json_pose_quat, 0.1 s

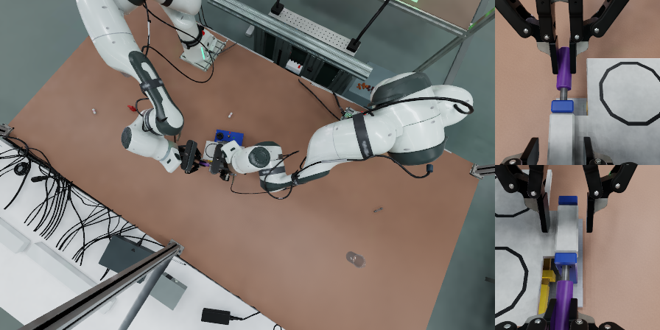R 556 -80 106, -19 47 -86, 93 36 -1, 16. L 523 9 110, 18 -46 -87, -94 -35 -1, 44. Camera 594 201 971, -16 -10 -98, -51 86 -1
{"right": {"position": [0.556, -0.080, 0.106], "rotation": [0.223, -0.548, -0.793, -0.145], "gripper": 0.016}, "left": {"position": [0.523, 0.009, 0.110], "rotation": [0.144, 0.795, -0.550, 0.213], "gripper": 0.044}}

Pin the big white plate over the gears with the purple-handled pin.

{"right": {"position": [0.555, -0.071, 0.107], "rotation": [0.222, -0.541, -0.798, -0.147], "gripper": 0.000}, "left": {"rotation": [0.144, 0.795, -0.549, 0.213]}}
